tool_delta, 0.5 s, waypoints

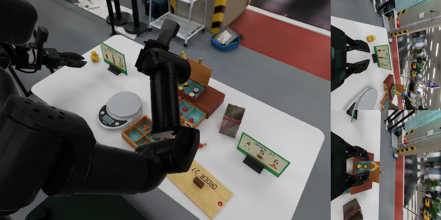R 61 611 751, 46 63 63, 81 0 -59, 41. L -378 700 887, 75 47 47, 54 0 -84, 29. Camera 805, 0 76 65, 100 0 0

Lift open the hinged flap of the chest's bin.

R476504518500499500497 L500500500500500500501
